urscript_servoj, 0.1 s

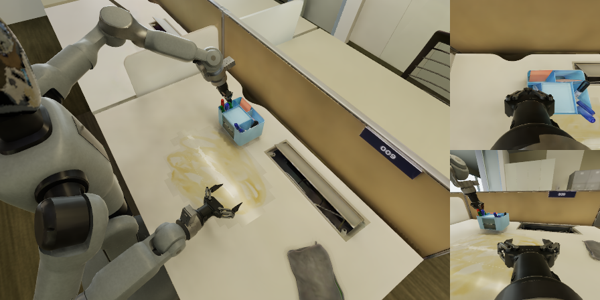R joints -104 71 30 127 14 -14 -2, 422 -208 107, 94 18 -28, 18 -98 -1, 102. L joints -32 -59 92 -67 -150 39 -39, 684 198 110, 34 -2 -94, 0 -100 2, 2. Camera 165 -551 976, 32 49 -81, 84 -54 0
servoj([-1.8227, 1.2460, 0.5278, 2.2108, 0.2389, -0.2444, -0.0281]) # right
rq_move(0) # right
servoj([-0.5530, -1.0254, 1.6071, -1.1652, -2.6178, 0.6814, -0.6870]) # left
rq_move(250) # left

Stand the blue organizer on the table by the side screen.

servoj([-0.5565, -1.0242, 1.6055, -1.1663, -2.6195, 0.6798, -0.6858]) # left
rq_move(255) # left
